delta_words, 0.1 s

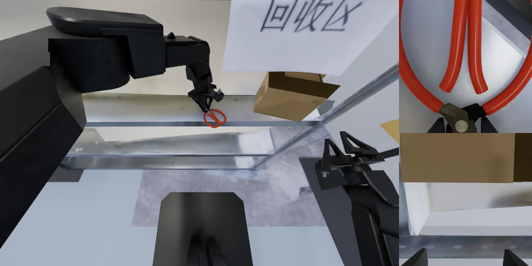R 447 361 187, -4 -3 100, -1 -100 -3, 51. L 29 423 371, 20 95 -22, -74 0 -67, 24. Base. Camera 436, 0 87 50, 100 0 0

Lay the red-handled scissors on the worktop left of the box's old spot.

R right 0 tipaway 0 close 1 L left 2 down 1 away 1 tipleft 1 close 24 B500500500
